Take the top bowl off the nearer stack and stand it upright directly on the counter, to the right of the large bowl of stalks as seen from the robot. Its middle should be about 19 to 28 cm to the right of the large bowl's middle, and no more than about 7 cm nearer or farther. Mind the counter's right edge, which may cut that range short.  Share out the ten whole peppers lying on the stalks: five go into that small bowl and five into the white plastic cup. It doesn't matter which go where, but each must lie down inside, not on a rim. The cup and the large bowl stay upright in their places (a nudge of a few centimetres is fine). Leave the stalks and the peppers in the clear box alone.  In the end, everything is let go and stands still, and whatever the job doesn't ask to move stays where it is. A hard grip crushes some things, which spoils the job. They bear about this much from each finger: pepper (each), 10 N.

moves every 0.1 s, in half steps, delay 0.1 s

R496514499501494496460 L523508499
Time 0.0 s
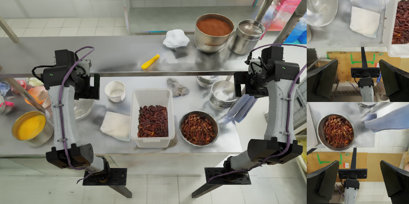C558 R598666368501589545600501497087 L431665360501589545600501495087

R493530496500486490460 L544516497502502500500
R485552493500476482460 L569524494
R479558492505466475480 L575518491508500500500
R481558494510462469487 L575512491512498500500
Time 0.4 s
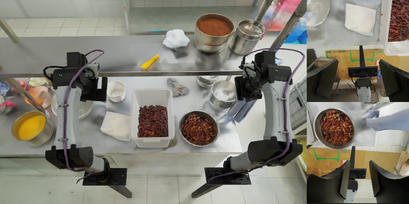C558 R594676366500591540600497507030 L441670359504591542599500489087

R485558501515460466500 L573512495513494499500
R489560506516460464500 L572516497513494499460
R490560510516460464500 L574518499513492499460
R490560510516460464500 L574518499513492499460
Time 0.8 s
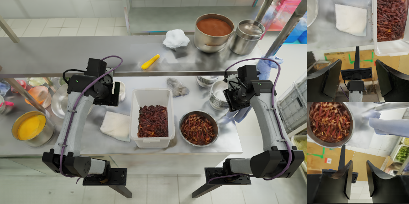C558 R589690363504591541594483528028 L454675356506590543599501485048

R489560512516460464500 L573516501513492499476
R490560516515460466500 L571516503513490499482
R494558521515460466500 L571516503513490499495
R499554535515462468500 L573518503513490499500
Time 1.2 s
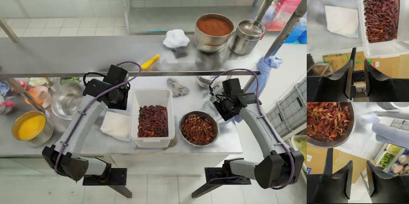C558 R585704361508590543583470548028 L468680355507589545599501483024

R501552545515464468500 L573522503511492498500
R507544563516468473500 L574528505509492498500
R511546574514470474500 L574530507508492500500
R517544583511474478500 L576530508508492500500
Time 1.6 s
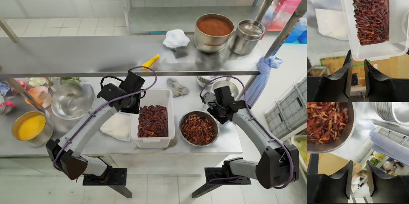C558 R584714366511587548569459560028 L481684353508588547598501481024

R521538588510476480500 L578530508508492500500
R526528591510480484500 L578530506508494500500
R530524592509484486500 L578530506508494500500
R528514592509486488500 L579528504509494498500
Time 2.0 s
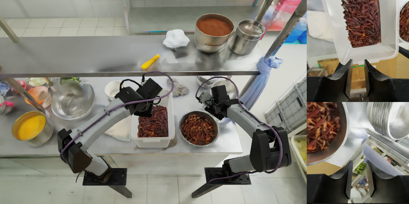C558 R587723377513587548559454566028 L495690352508587548598502480024

R523502597510488492500 L578526506511494498500
R520492592513488495500 L580522507511494496500
R518490581511490496500 L584518509511496496500
R513494566509492498500 L588512510511496494500
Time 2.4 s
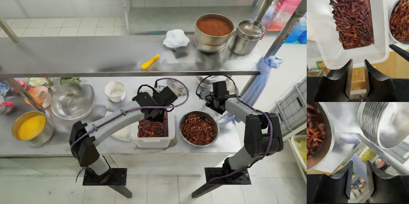C558 R591726388516585550555450567028 L507698350508587548598503478024

R508494559506492499500 L590508510514496493500
R506494548506492499500 L588512510512496492500
R506494542504494501500 L586516510511496494500
R504496538504494501500 L585522512511496496500
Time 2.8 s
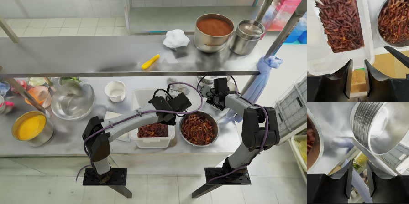C558 R593727393516584551553449568028 L520703350510586550597502477024

R505496536504496501500 L583528513509498496500
R503496533504496501500 L577536514509498496500
R504496531504496501500 L572542515507496495500
R503494533506496501500 L570546517507496495500
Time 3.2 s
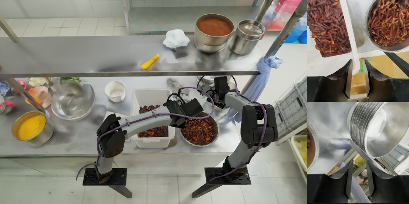C558 R593728396516584551552449568028 L531711350510586550597503476024

R503496533504496501500 L568550518507496495500
R502494529 L561556519507496495500
R501494525 L559560520505496497500
R500492518 L554564524505496497500
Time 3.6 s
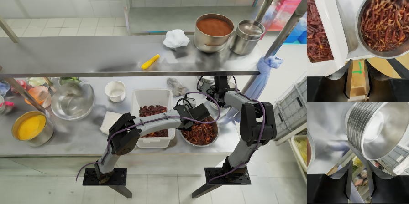C558 R594728398516584552551448569028 L540723351509586549597503476024

R501492516 L550566525503496496500
R499492516 L545562522503496496500
R499492516 L535542518503496495500
R499494514 L533532517503496495500
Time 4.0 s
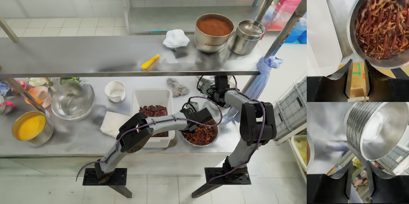C558 R594727399515584553551448568028 L545735353508587549597504477024

R500498508 L530526514503496495500
L530530514
L524532513
L520526510
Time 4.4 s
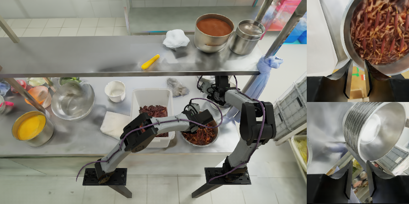C558 R594727400514584553551448569028 L547740355508587549598503478024

L520518510500498498500
L518514510
L518514510
L515518507
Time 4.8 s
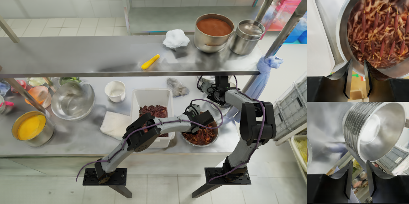C558 R594727400514583553551448569028 L549742355509587549598503478024

L515518507
L513512507
L511506504
L511502504
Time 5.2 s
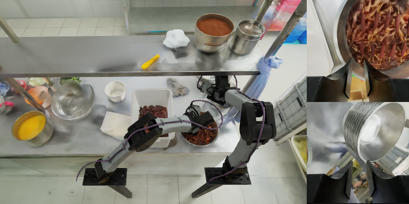C558 R594727400514584553551448569028 L549745356508587549598503478024

L511500504
L509500504
L509502504
L505504503
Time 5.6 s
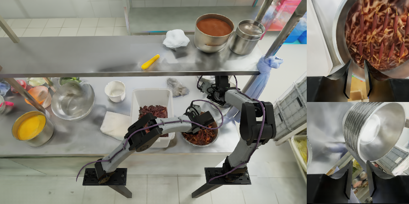C558 R594727400514583553551448569028 L551744356509586550598502478024

L502504500
hold
hold
hold
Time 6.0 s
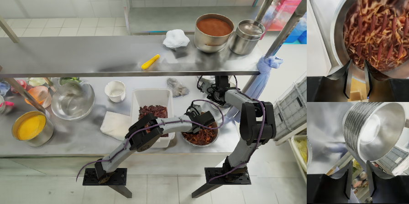C558 R594727400514583553551448569028 L551745356509586550598501479024

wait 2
L496500499
L496500499
L496502499
L501514513
L505528526
L506526522
L499518514
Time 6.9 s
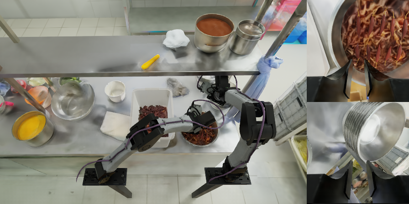C558 R594727400514583553551448569028 L552748358508587549598502479024

L500504510
L504496509
L506512511
L509526514501502496500
